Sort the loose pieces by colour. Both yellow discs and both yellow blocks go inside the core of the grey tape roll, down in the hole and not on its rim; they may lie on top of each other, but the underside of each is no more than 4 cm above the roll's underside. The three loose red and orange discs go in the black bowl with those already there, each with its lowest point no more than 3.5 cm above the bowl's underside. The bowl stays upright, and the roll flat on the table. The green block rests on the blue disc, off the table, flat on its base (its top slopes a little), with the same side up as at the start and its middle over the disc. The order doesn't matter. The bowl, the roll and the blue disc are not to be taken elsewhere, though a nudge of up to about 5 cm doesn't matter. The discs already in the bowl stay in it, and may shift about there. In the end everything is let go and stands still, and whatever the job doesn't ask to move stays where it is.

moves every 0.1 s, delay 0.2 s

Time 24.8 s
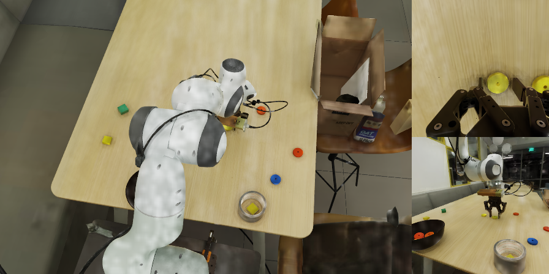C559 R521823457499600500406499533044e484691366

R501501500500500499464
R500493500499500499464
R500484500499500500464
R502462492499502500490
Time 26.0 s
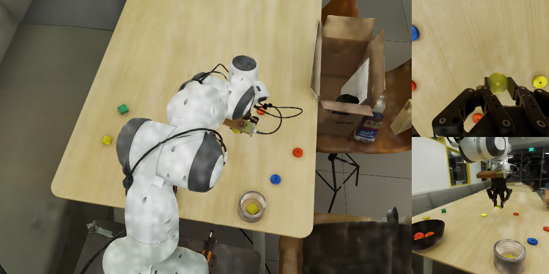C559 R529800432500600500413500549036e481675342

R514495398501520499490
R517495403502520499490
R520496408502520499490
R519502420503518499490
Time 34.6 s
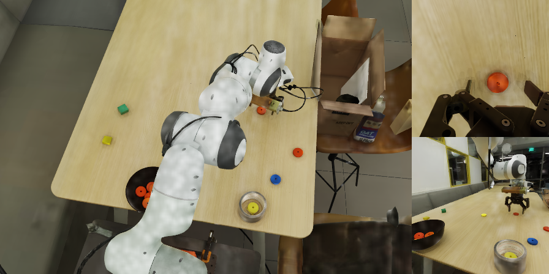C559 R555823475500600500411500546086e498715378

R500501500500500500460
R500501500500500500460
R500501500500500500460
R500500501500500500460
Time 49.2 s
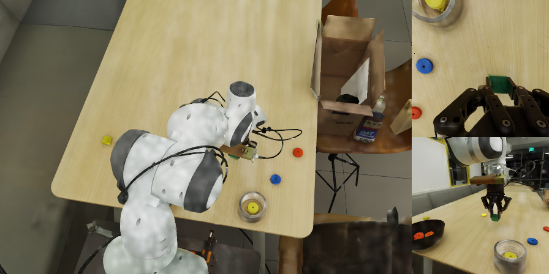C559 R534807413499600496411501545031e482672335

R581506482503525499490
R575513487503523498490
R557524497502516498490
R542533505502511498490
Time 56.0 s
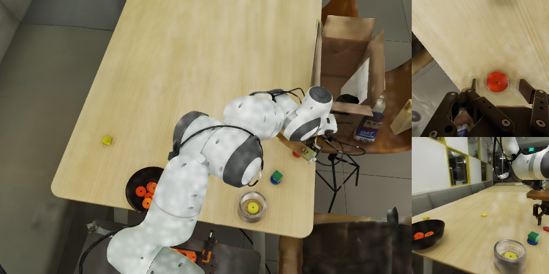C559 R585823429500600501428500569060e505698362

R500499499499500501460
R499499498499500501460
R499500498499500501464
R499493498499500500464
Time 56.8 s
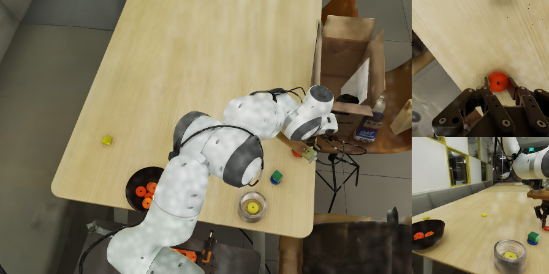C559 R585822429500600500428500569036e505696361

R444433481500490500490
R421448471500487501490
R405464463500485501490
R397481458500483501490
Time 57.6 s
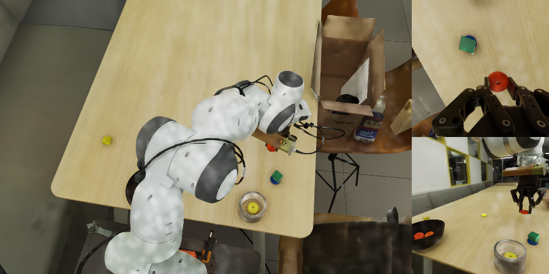C559 R550801419499600496413501549036e487675341

R401494460504482499490
R402494461505482499490
R404494462505483499490
R405494462505483499490
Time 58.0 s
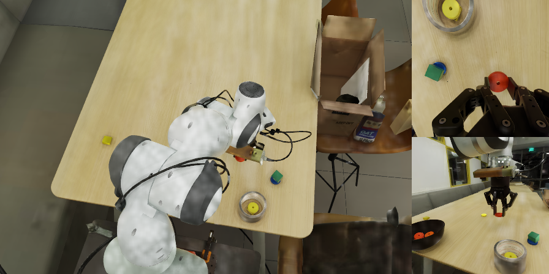C559 R519801409498600496404499529036e478669324

R407494463505484498490
R408494464505484498490
R410495464505484498490
R411496464505483499490
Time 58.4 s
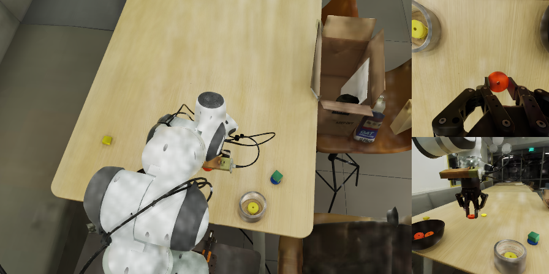C559 R495801402498600495401499514036e472667311

R412497464505484499490
R414501470505485500490
R416505475505486501490
R432515480504489501490
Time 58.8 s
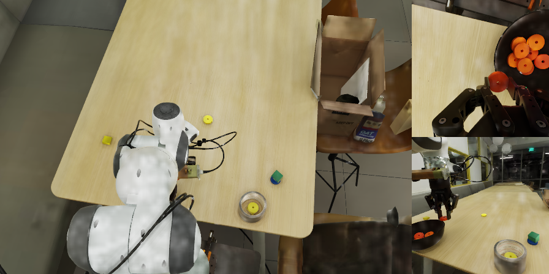C559 R469801393500600496400500494036e469667300

R447524484504492501490
R470534489504496501490
R485540493503499501490
R495537492
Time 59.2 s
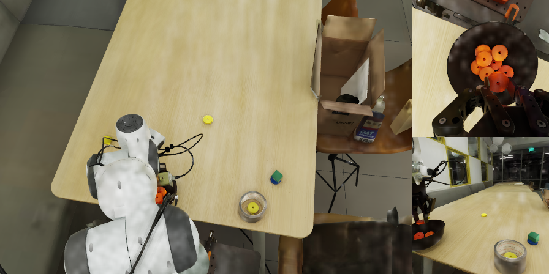C559 R450805388501600498402501482036e468667299

R499531489
R499520491
R499510494
R498504498503502501490
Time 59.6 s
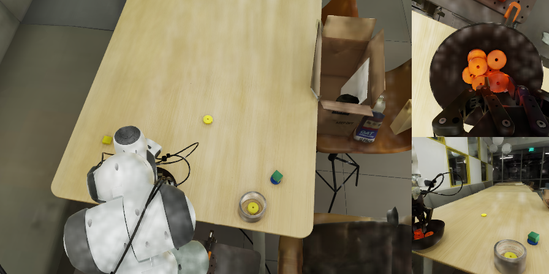C559 R450814386501600497402500481036e467666306

R498501499503502501490
R498501499503502501490
R498501499503502501490
R499501498
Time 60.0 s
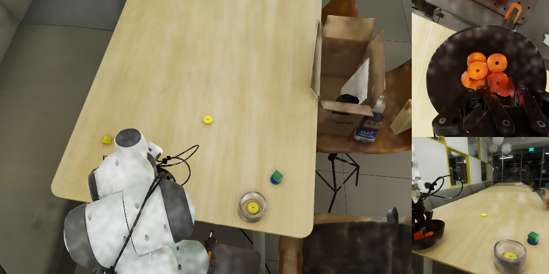C559 R450815386500600498402500481036e467666308

R499500497
R500499498
R500498499
R501497500
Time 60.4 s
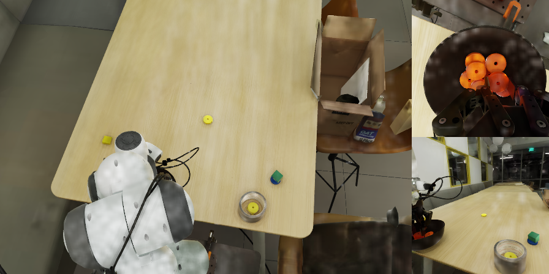C559 R449816385500600499401500483036e467666307

R501498500
hold
hold
hold
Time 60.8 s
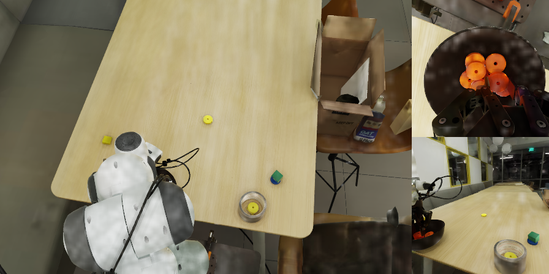C559 R449815385500600500401500483036e467666307

hold
hold
R500500500499499500514
R500501500499499500509
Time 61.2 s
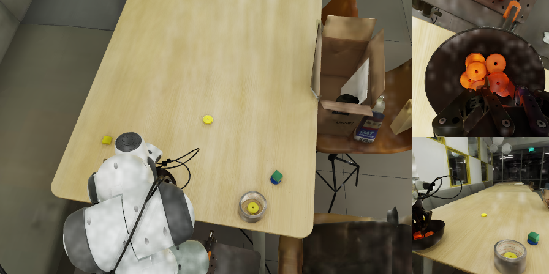C559 R449815385500600500401500483036e467666306

R500493500499500500509
R500485500
R494473508499501500500
R488463517499503500500
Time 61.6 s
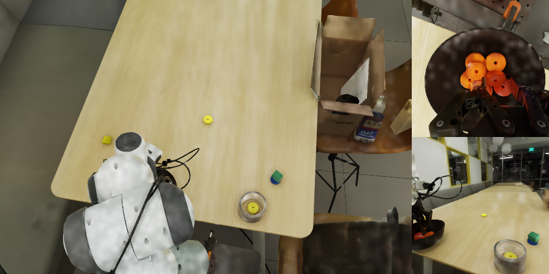C559 R450815385500600500401500483045e467667305

R472464539500506500500
R458469556500510500500
R447482570498512500540
R442495577496513500540
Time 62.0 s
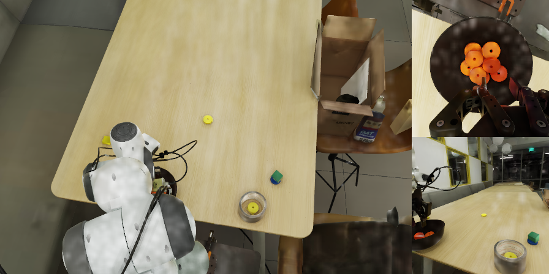C559 R443803395499600504401500489047e466667305

R442506583495514500539
R444513588494514499530
R443522593494515499521
R442527598494515499511
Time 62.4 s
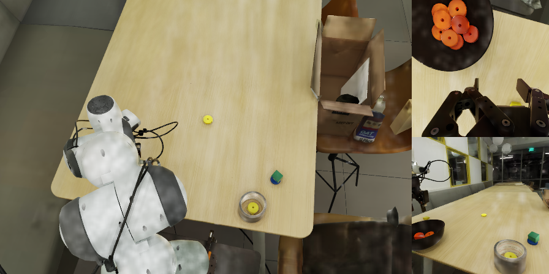C559 R427799413499600505400498501076e463668320

R449541587495513499500
R457554574495511499500
R472562550496507498500
R485563532496505497500
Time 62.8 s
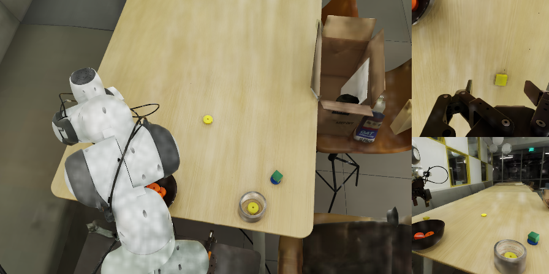C559 R412805437497600503401497514088e459675344

R496551516498503497500
R502539506500502497500
R504524504
R505514504
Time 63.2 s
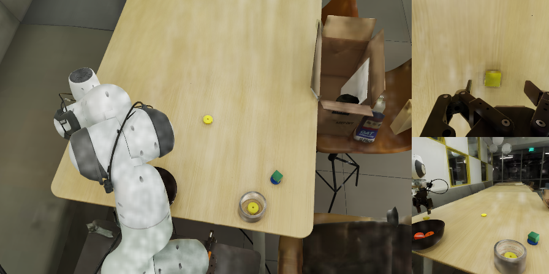C559 R408819442498600499402498518088e456684358

R504509504
R505508504
R505508504
R505508504
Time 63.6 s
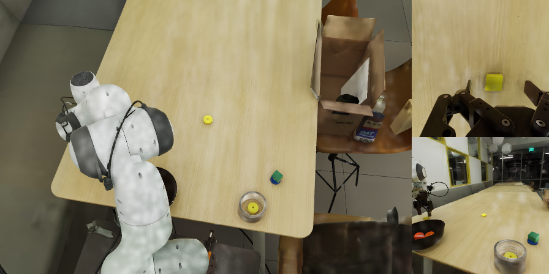C559 R408821442498600499402498519088e455685360

R504508503
R502507502
R500505501
R499502501
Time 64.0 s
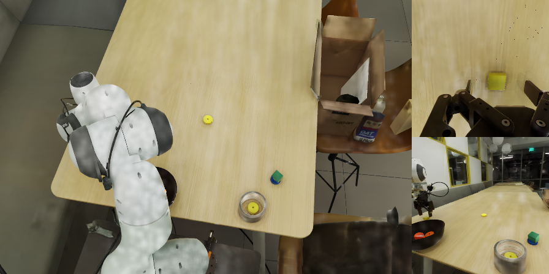C559 R409822442500600500402500519088e455686360

hold
R499498502
R500498502
hold
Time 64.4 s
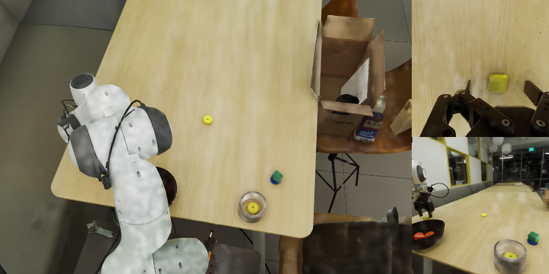C559 R409823442500600500402500519088e455686361

hold
hold
hold
R500500499499500500460
R500500499499501500460
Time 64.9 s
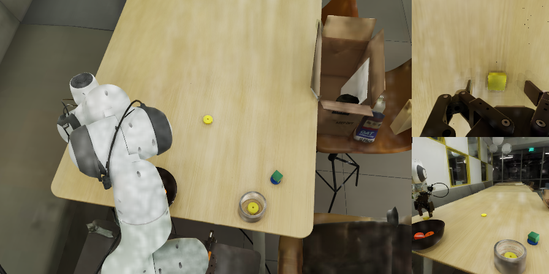C559 R409823443500600501402500519088e455686361

R500501499499501500460
R501501499499502500460
R501501499499502500460
R500500499499501500460
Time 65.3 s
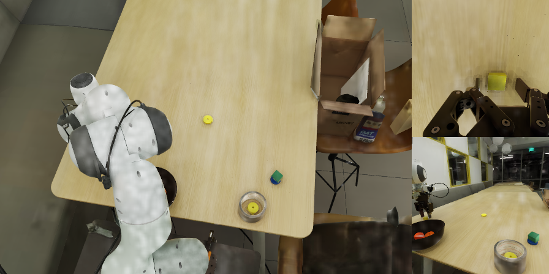C559 R409823443500600500402500519054e455686361

R500500499499501500460
R500500499499500500466
R499492499499501500471
R499484499500501501471
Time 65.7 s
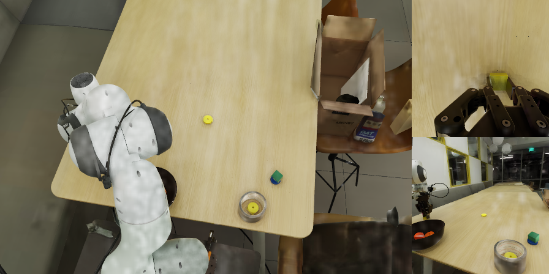C559 R409823443500600500402500520029e455686361

R505462496500502501471
R512441491
R533431478500505501490
R552429467500506501490
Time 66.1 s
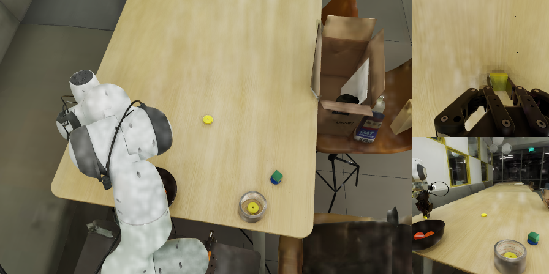C559 R410815444500600499403500523029e457682356

R573447453500508500490
R586465443501509500490
R592482438501511500490
R592492436501511500490
